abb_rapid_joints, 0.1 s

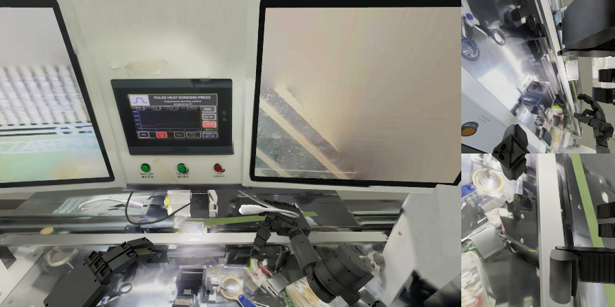R joints -86 108 -127 91 112 38 66, 564 -125 136, 6 43 -90, -88 45 16, 124, tips -61 -28 152, -102 -169 146, -80 -192 142, -6 -90 64. L joints -66 -104 -127 96 -121 -91 -67, 359 244 178, 22 -53 -82, 91 -20 37, 121, tips -61 50 146, -89 183 129, -71 215 121, -11 105 32. Torso joints 32. Base. Camera 50 1 743, 87 -1 -50, -1 -100 0
T_ROB_R: MoveAbsJ [-85.7,107.7,-126.9,91.2,111.7,38.3,66.4], vmax, fine, tool0;
T_ROB_R: g_MoveTo 124.0;
T_ROB_R: Set_thumb [-60.6,-28.2,151.9];
T_ROB_R: Set_index [-102.5,-169.0,146.1];
T_ROB_R: Set_middle [-79.5,-191.6,141.9];
T_ROB_R: Set_ring [-5.7,-90.0,63.6];
T_ROB_L: MoveAbsJ [-65.7,-104.4,-127.2,96.1,-120.9,-91.2,-67.4], vmax, fine, tool0;
T_ROB_L: g_MoveTo 121.1;
T_ROB_L: Set_thumb [-61.1,50.1,145.9];
T_ROB_L: Set_index [-89.4,183.3,128.5];
T_ROB_L: Set_middle [-71.2,215.0,121.3];
T_ROB_L: Set_ring [-11.0,104.6,32.1];
Set_torso [32.0];
Set_base [0.0,0.0,0.0];

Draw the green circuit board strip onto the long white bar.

T_ROB_R: MoveAbsJ [-87.1,107.6,-127.4,92.4,111.2,38.5,66.2], vmax, fine, tool0;
T_ROB_R: Set_thumb [-60.4,-28.4,151.9];
T_ROB_R: Set_index [-102.9,-169.6,146.0];
T_ROB_R: Set_middle [-82.7,-196.1,140.6];
T_ROB_R: Set_ring [-5.6,-90.0,63.9];
T_ROB_L: g_MoveTo 123.7;
T_ROB_L: Set_thumb [-61.1,50.2,145.9];
T_ROB_L: Set_index [-89.8,184.1,128.4];
T_ROB_L: Set_middle [-71.3,215.2,121.1];
T_ROB_L: Set_ring [-11.0,104.6,32.2];
